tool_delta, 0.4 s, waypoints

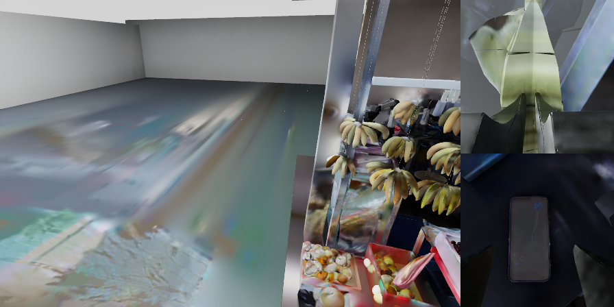R 2570 940 2999, 72 48 50, 56 4 -83, 86. L 1527 891 2690, -17 84 51, 98 11 14, 9. Camera 1298, 0 41 91, 100 0 0

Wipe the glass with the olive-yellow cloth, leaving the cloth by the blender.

R500500499500500500501 L432479479501496494491
